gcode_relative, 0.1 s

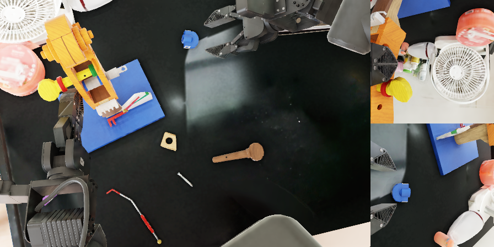R 483 -212 57, 35 62 -70, 90 -43 7, 54. L 448 96 198, 86 -38 -34, 36 -1 93, 1. Camera 190 1 928, 16 -8 -98, -46 -89 0

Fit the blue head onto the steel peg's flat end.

T1 G91 G1 X2.0 Y-1.6 Z-0.4 A0.4 B0.8 C-0.2 S56.0
T2 G91 G1 X0.0 Y0.0 Z0.0 A0.0 B0.0 C0.0 S1.9
